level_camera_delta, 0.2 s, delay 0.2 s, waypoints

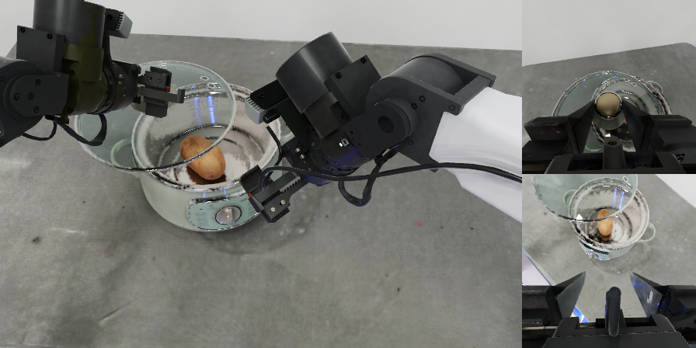R 31 419 320, -32 87 37, 76 0 65, 81. L -156 386 461, 25 61 75, 95 -1 -31, 45. Camera 616, 0 79 62, 100 0 0

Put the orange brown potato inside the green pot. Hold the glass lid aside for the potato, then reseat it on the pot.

R531489463498501498505 L551505504500514500480
